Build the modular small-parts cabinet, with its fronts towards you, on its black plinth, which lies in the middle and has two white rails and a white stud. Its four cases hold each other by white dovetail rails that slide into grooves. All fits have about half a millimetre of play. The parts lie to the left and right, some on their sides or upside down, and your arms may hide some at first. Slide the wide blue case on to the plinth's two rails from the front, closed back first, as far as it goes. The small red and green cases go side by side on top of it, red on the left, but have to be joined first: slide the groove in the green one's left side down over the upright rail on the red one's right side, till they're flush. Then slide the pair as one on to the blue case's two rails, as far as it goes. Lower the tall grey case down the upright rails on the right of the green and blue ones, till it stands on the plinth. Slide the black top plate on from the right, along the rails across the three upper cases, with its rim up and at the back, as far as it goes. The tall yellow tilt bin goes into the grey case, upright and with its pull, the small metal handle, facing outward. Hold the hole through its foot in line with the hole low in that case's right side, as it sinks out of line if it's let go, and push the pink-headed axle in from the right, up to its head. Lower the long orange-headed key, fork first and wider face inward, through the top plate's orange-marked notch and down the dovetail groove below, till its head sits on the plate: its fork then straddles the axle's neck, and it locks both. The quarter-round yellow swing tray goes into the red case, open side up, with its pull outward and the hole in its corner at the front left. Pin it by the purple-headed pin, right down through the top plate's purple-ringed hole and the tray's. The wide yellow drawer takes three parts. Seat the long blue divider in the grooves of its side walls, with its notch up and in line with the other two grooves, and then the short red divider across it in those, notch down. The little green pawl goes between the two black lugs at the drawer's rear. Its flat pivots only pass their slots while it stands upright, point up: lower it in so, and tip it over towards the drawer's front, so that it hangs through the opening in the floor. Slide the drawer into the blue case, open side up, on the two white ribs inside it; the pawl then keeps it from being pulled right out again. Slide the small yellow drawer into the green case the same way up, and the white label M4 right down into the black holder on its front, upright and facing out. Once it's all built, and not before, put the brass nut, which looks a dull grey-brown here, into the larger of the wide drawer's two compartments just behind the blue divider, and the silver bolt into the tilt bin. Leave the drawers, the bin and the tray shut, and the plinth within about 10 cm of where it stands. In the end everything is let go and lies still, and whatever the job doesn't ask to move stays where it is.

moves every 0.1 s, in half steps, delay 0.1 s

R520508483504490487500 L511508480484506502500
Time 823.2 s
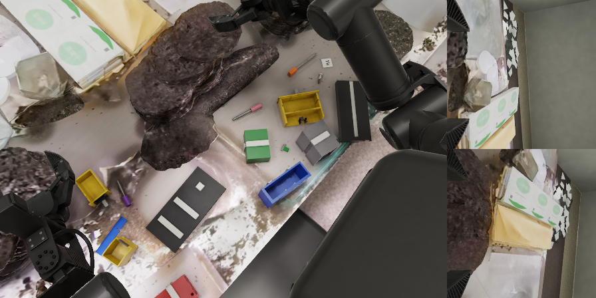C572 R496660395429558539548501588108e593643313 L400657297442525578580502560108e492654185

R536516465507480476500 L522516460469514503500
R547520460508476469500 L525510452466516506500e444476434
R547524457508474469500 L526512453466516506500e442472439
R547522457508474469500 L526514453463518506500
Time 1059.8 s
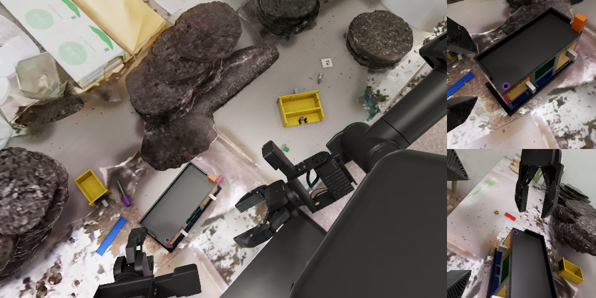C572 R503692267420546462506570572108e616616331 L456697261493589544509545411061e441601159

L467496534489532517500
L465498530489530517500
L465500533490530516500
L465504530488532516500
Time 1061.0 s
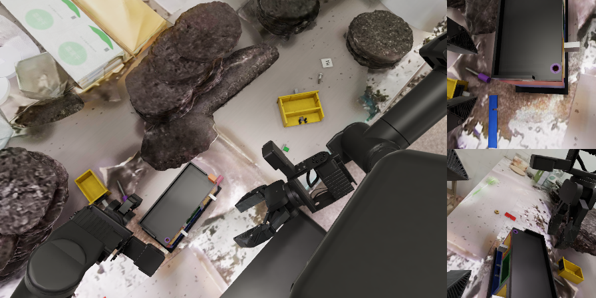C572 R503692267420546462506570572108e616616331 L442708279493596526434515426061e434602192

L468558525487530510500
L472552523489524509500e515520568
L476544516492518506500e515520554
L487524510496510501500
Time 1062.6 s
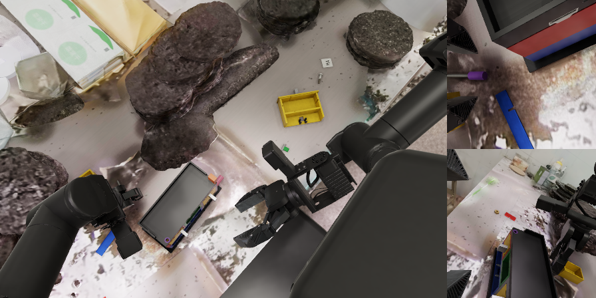C572 R503692267420546462506570572108e616616331 L434727287491598516413500451061e440608218

L496500499
L496500499
L496500499
L496500499
hold
L499504499500500500480
L499508499500500500480
L501518499500500500477
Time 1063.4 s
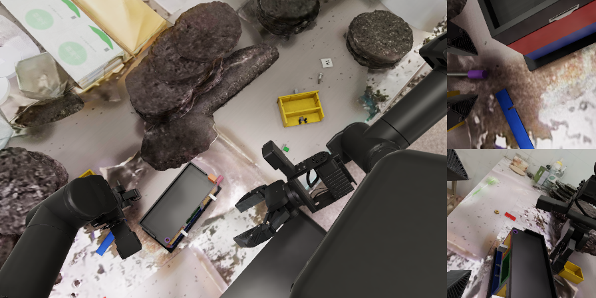C572 R503692267420546462506570572108e616616331 L434728287491598516413500451046e441608218

L501524501500500500486
L503522500500500500492
L501514501
L500512503
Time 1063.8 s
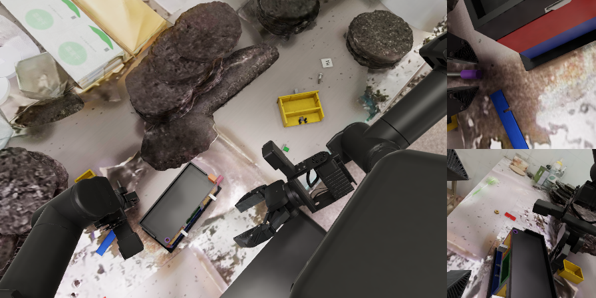C572 R503692267420546462506570572108e616616331 L434732287491598516413500451033e442610220

L499512504
L500514503
L500516503
L500514503
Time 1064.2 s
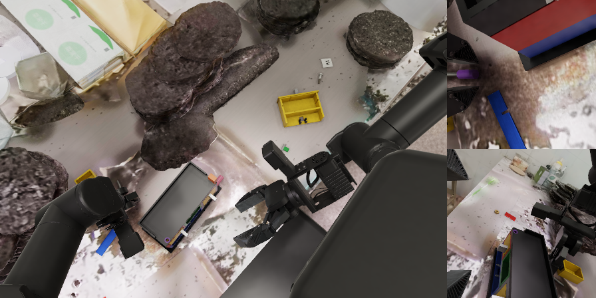C572 R503692267420546462506570572108e616616331 L434734287491598516413500451033e443612221

L499506501500500500467
L500502500500500500467
L501500501500500500478
L501500501500500500487
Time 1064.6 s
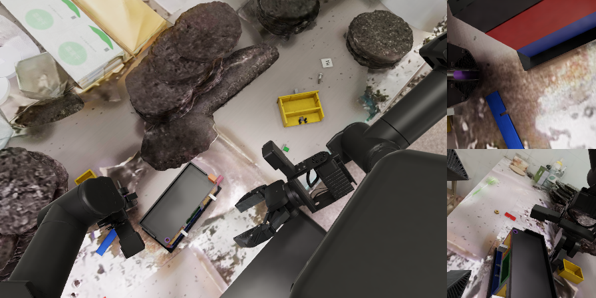C572 R503692267420546462506570572108e616616331 L434735287491598516413500451013e443612220

L501500501500500500488
L500500500500500500487
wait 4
L503464497503496497490
L507426496504490493490
L508396500511484489490
L513384501514480486490
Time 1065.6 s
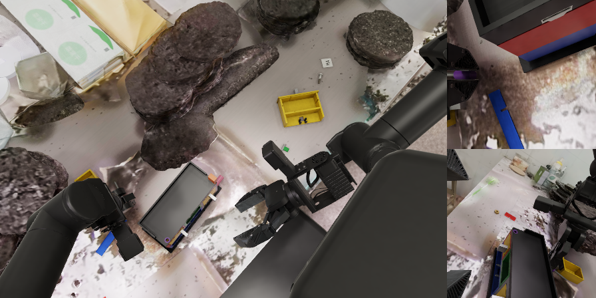C572 R503692267420546462506570572108e616616331 L435724286495598517417505445013e439607213

L513382496512478484490
L513382501514480486490
L514382500515480484490
L515384496515478484490
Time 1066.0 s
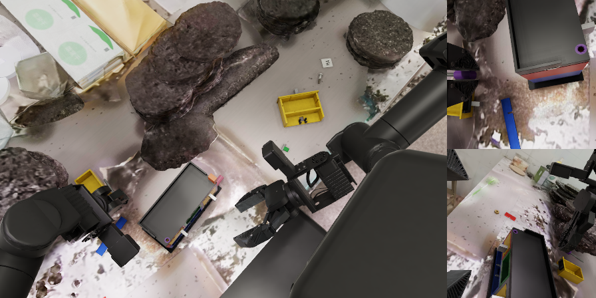C572 R503692267420546462506570572108e616616331 L439701284503597525428520433013e433598197

L514392494514474483490
L518402493514474480490
L517432491514474477490e506498431
L517460488514474477490e510506438
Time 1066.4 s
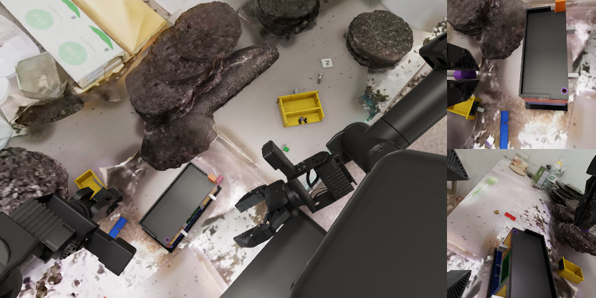C572 R503692267420546462506570572108e616616331 L442682282511593536446536424013e432594182

L520486486510474476490
L522494485507474473490
L520498486507474470490
L518498484507476470490
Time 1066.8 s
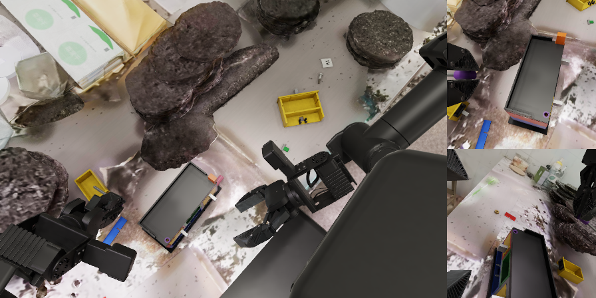C572 R503692267420546462506570572108e616616331 L446680279522587544470549418013e434595173

L518498484505476472490
L520498486505478472490
L521500484504478470490
L518500484504478470490
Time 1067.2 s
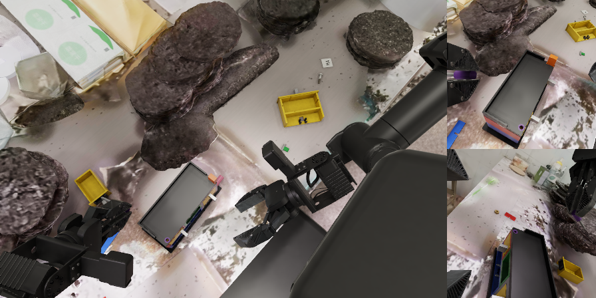C572 R503692267420546462506570572108e616616331 L450679276532579552496556417013e437596166

L518502484504478470490
L520502483502478469490
L518502481501478470490
L515504481501478470490
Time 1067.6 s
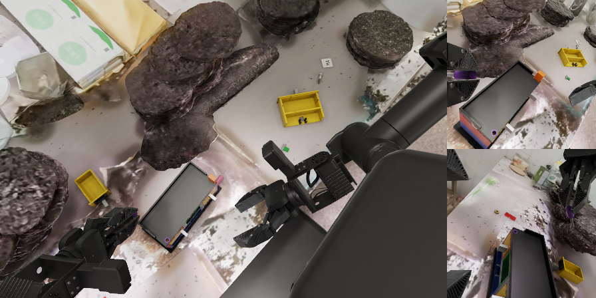C572 R503692267420546462506570572108e616616331 L454679273540570560522556420013e439596161

L518504481501478467490
L519504480501480467490
L518502481501482467490
L518502481499482466490
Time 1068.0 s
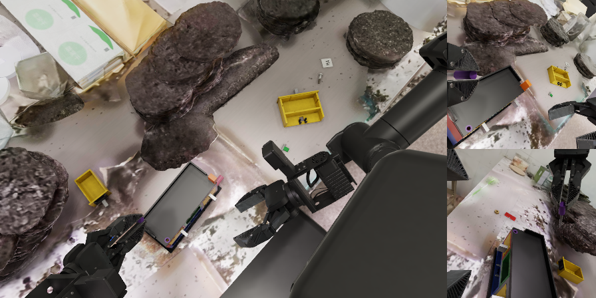C572 R503692267420546462506570572108e616616331 L458678270546558567546548426013e441597158

L518506481497484466490
L518506481497486466490
L518508481495488465490
L520510483495490465490
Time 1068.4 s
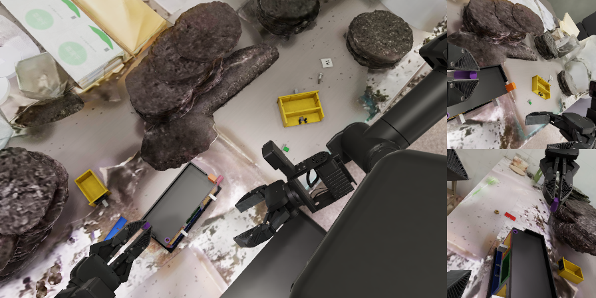C572 R503692267420546462506570572108e616616331 L462678267552547571565533431013e442600157

L520510483497490463490
L521510481497490463490
L521514481494490463490
L521514484494492463490
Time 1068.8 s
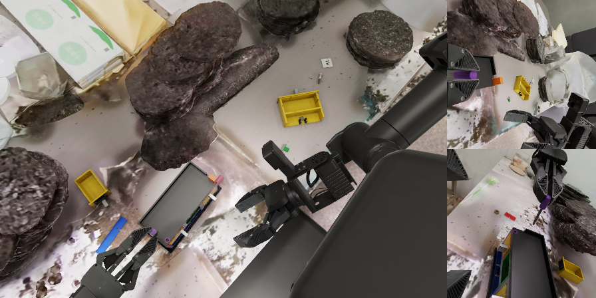C572 R503692267420546462506570572108e616616331 L466680264558534575576511436013e443604158

L513510490497496480490
L506514494498498493490e507518498
L501514499500498494490e507518501
L500516500498498493490
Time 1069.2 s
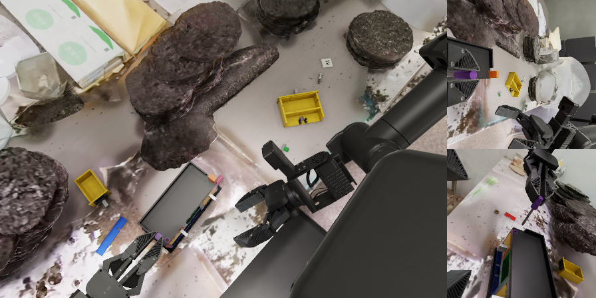C572 R503692267420546462506570572108e616616331 L468682262559529575578502438013e444607159

L501514501
L500514500500500494490
L500514500500498494490
L500512500
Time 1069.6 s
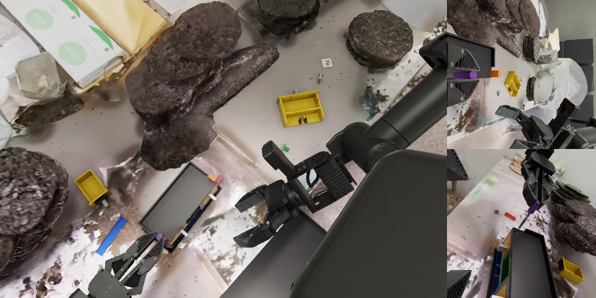C572 R503692267420546462506570572108e616616331 L468685263560527576579499438013e444610160

hold
hold
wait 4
L501502499500500500505
L501506499
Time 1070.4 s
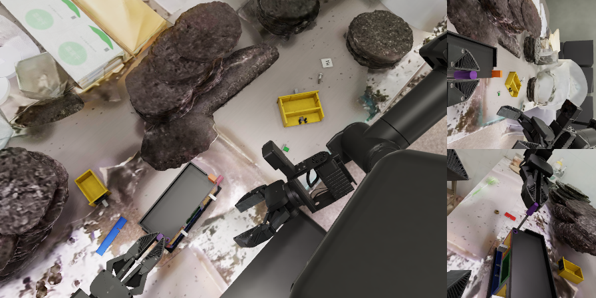C572 R503692267420546462506570572108e616616331 L468686263559526576579499439013e444611161

L501506499
L501504499
L501504499
L501504499
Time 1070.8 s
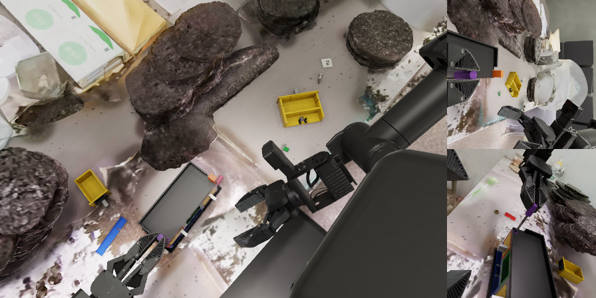C572 R503692267420546462506570572108e616616331 L468686263559526576579499439014e444611161

L501506499
L500506500
L501508499
L501506499
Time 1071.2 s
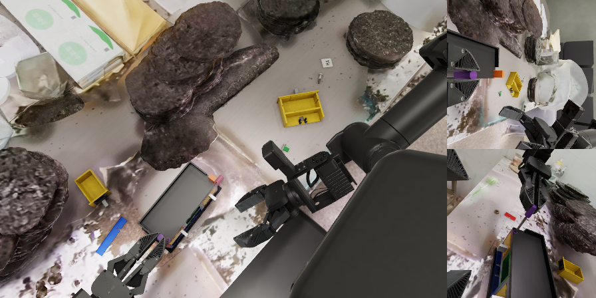C572 R503692267420546462506570572108e616616331 L468688263559526576579499439014e444612162

L501508499
L501506499
L501508499
L501508499
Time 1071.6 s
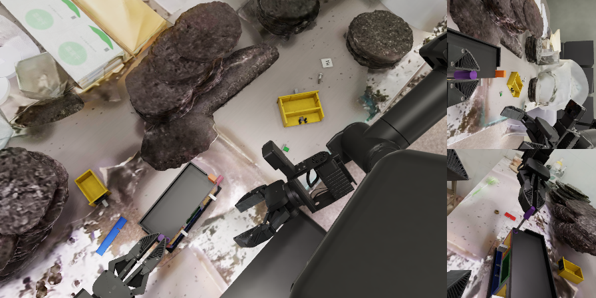C572 R503692267420546462506570572108e616616331 L468689262559526576579499439014e445613162

L501510499
L501510499
L501510499
L501508499
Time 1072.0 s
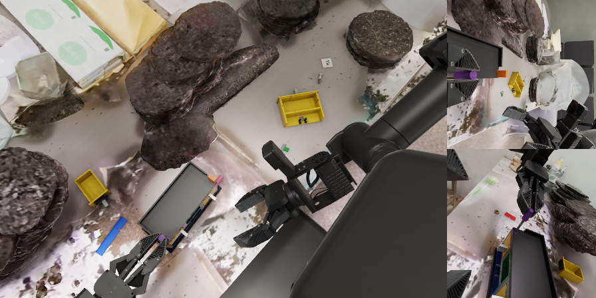C572 R503692267420546462506570572108e616616331 L468691262559526576579499439014e445614163

L500508500
L500508500
L500510500
L500512497
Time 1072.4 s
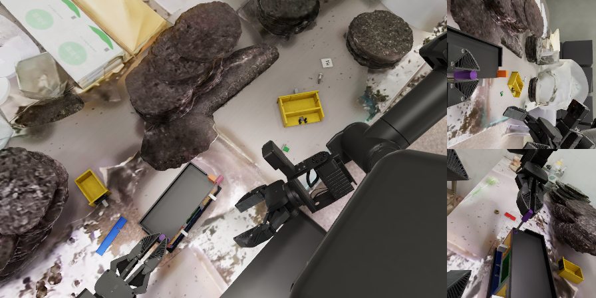C572 R503692267420546462506570572108e616616331 L468691263560525576579499439014e445615164

L499512496
L499512496
L499512496
L497512494
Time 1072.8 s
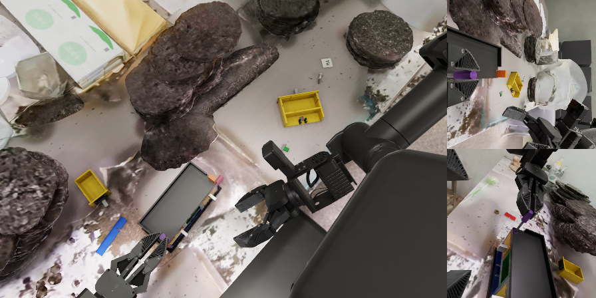C572 R503692267420546462506570572108e616616331 L468691263560525576579499439014e445616164

L497512494
L497512494
L497512494
L497512494
L497512494
L497512494
L497512494
L497512494
L497512494
L498504493503500500500
L498496493511500500500
L500498494508500500500
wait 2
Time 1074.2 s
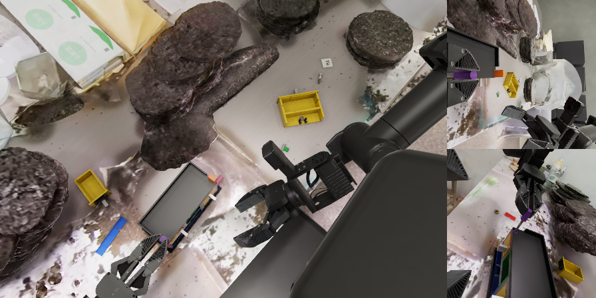C572 R503692267420546462506570572108e616616331 L468691262560521577579502439014e446618165

hold
hold
R500500500501500499477 L499496501
R497502500503500497477 L500494500
R496500499501500499460 L500496500
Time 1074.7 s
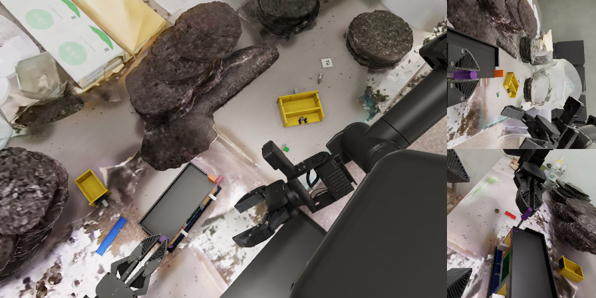C572 R503692267421548463507569572093e615616331 L468690262560521577579502439014e446618165

R493498499501502499468
R494500500503502497460
R494498497501502499469
R486504497508506494472
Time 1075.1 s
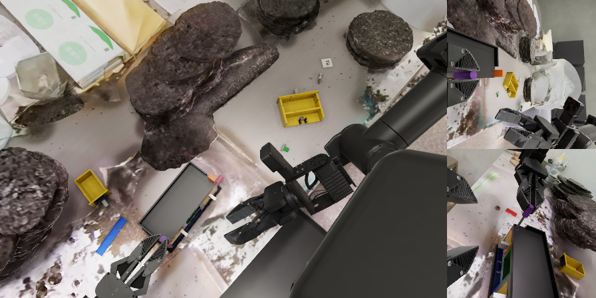C572 R502693267421550464509567573046e614618330 L468690262560521577579502439014e446618165

R479510496514510488484
R471510486517510483491
R467512488521514481500
R460508486522514483500
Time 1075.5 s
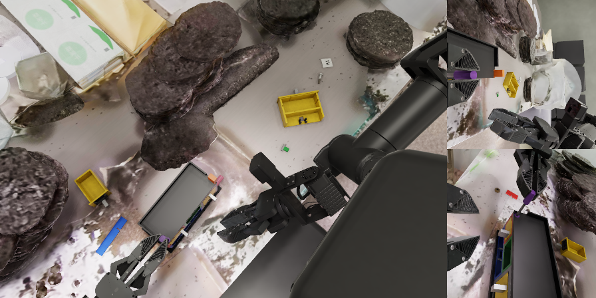C572 R498698267426564480526554580030e607624328 L468690262560521577579502439014e446618165

R463512484521514481500
R462512485519514480500
R463516486519514480500
R460514489521514481500
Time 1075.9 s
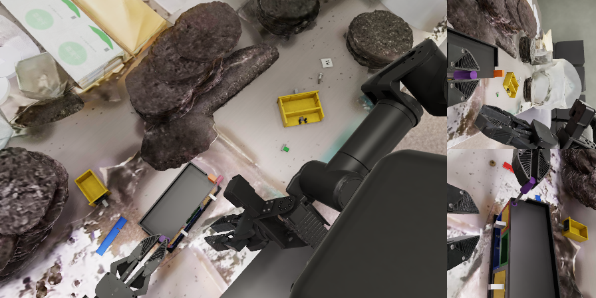C572 R492702265436577499542535583030e593635323 L468690262560521577579502439014e446618165

R463516489522514480500
R473506491513506490500
R476506493510506493500
R480514503514510486500
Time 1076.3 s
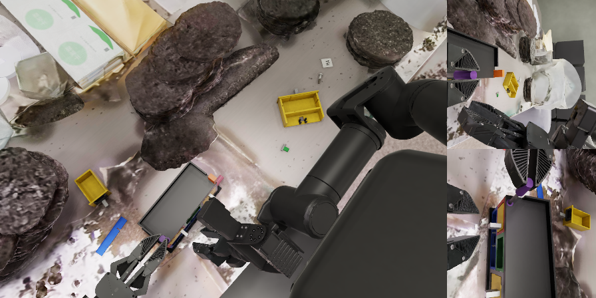C572 R487705264446583514552520583030e580642315 L468690262560521577579502439014e446618165

R476508490513508487500
R482502496508504494500
R487504499507504496500
R489508503508506491500
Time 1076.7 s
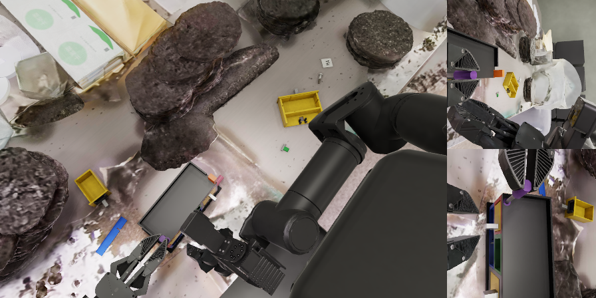C572 R484706263453585522557510582030e572644309 L468690262560521577579502439014e446618165

R484506496508506491500
R483506497508506494500
R486506497507506493500
R492504500506504494500
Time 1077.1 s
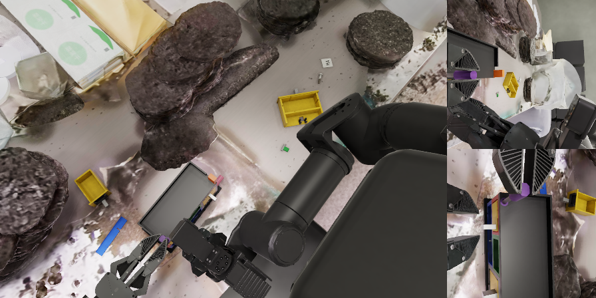C572 R482708262459587529561502579030e567646305 L468690262560521577579502439014e446618165

R493500502
R497500503
hold
hold
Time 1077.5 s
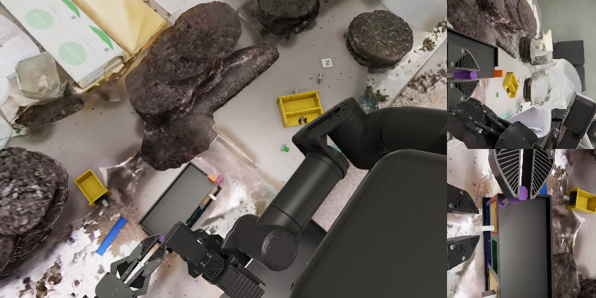C572 R481708262460587530561501579030e565646303 L468690262560521577579502439014e446618165

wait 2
R494512506500500500495
R490520510500500500495
R490520513501500499495
R490514510500500500495
R492508506500498500495
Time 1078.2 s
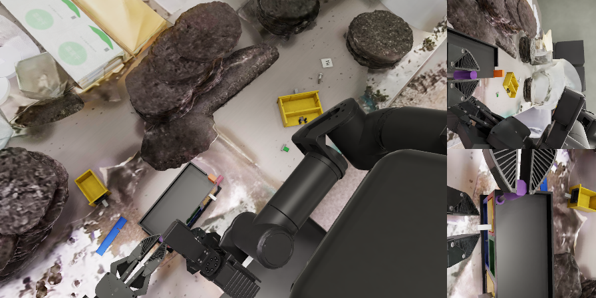C572 R480712264461587530561500579025e564646303 L468690262560521577579502439014e446618165

R493508507501500501495
R492510506501500501495
R493514504500500500495
R494514503
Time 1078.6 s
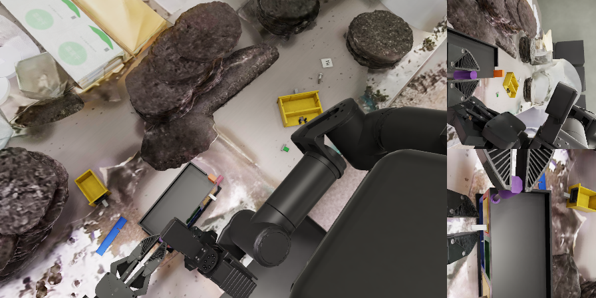C572 R478714265460586531561500579019e564646303 L468690262560521577579502439014e446618165

R497508503
R497502500500500500495
R499500499500500500495
R499500499500500500495
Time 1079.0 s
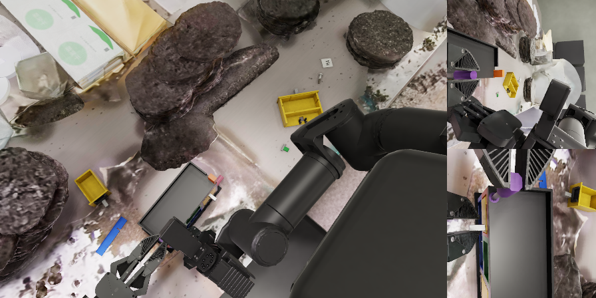C572 R478715266460586531561500579014e564646303 L468690262560521577579502439014e446618165

R500500500499500501495
R500500500499500501495
R500500500500500500495
R499500499500498500495
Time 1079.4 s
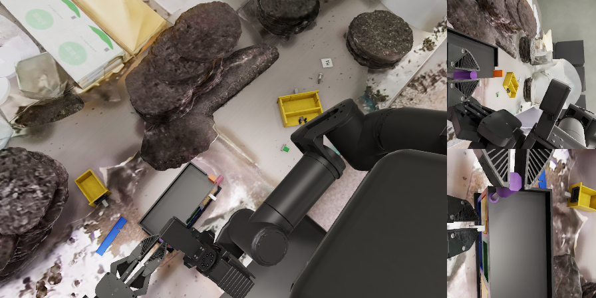C572 R478715266460586531561500579008e564646303 L468690262560521577579502439014e446618165

R499500499500498500495
R500500500500500500495
R500500500500500500495
R500500500500500500508
hold
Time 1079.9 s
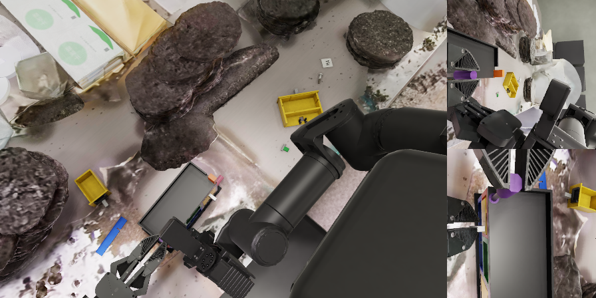C572 R478715266460586531561500579008e564646303 L468690262560521577579502439014e446618165

hold
hold
R499500501
R497500503
R497500503
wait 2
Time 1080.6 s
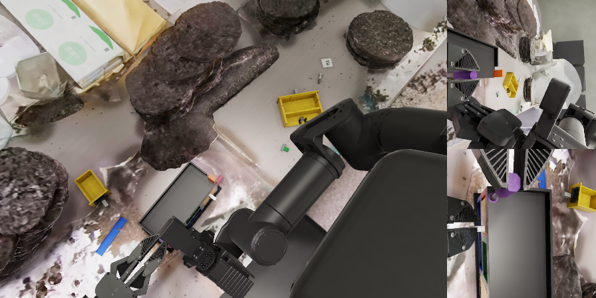C572 R477715266460586531561500579008e563646303 L468690262560521577579502439014e446618165

hold
R497500500
R496500499
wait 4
L500502500
L499504501
L499506501
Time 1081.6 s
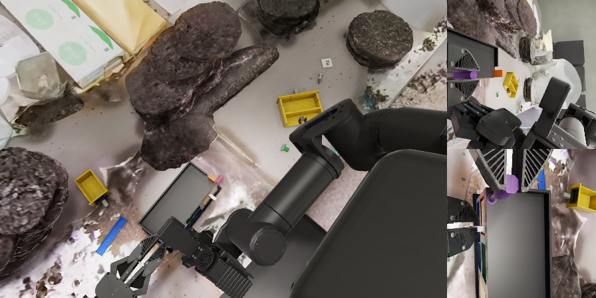C572 R477715266460586531561500579008e563646303 L468690262560521577579502438014e446618165

L499506501499500499500
L499508501
L499508501
L499506501
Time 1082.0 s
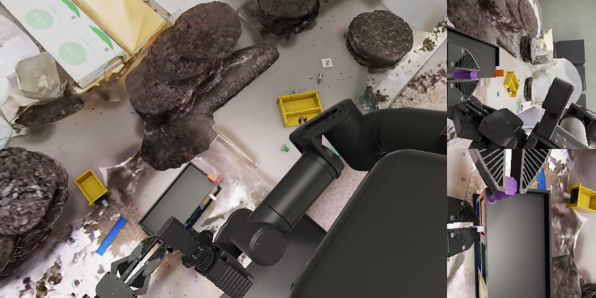C572 R477715266460586531561500579008e563646303 L468691262560521577579502438014e446618166

L499506501499500499500
L499506501
L499506501
L500504500
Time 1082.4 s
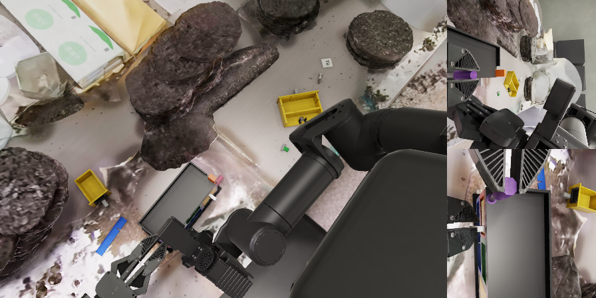C572 R477715266460586531561500579008e563646303 L468692262560521577578501438014e446619166

L500504500
L499504499
L499504499
L500504500
L500504500
L499504499
L499504499
L500504500
L500504500
L499504499
R500500500500500500514 L499504499
R500500500500500500514 L500504500
R501500501500500500511 L500504500
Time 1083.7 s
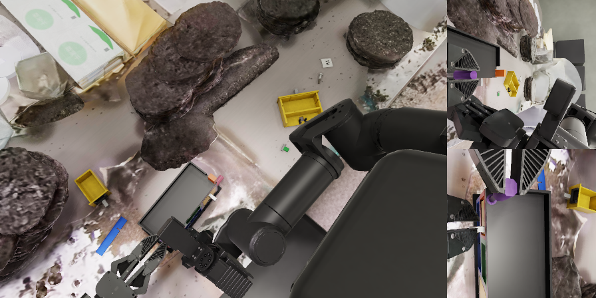C572 R477715266460586531561500579017e563646303 L468692262560521577578501438014e446619166

hold
hold
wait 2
R506492497
R508482494
